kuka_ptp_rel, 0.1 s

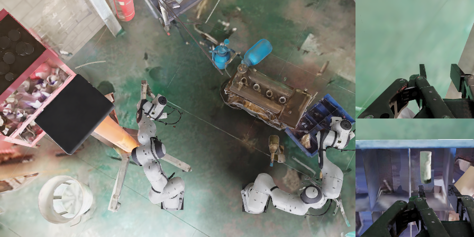R joints -110 63 83 -98 -64 101 -59, 411 -804 178, -1 0 -100, -65 76 1, 37. L joints 28 34 -19 -108 55 134 -45, 622 503 71, 3 45 -89, -26 87 43, 40. Camera 1 7 2567, 21 10 -97, 2 -99 -10

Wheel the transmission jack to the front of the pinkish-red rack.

R: GRIP(37.0)
L: PTP_REL {A1 0.27, A2 0.07, A3 0.15, A4 0.13, A5 -0.05, A6 0.17, A7 0.05}
L: GRIP(40.4)
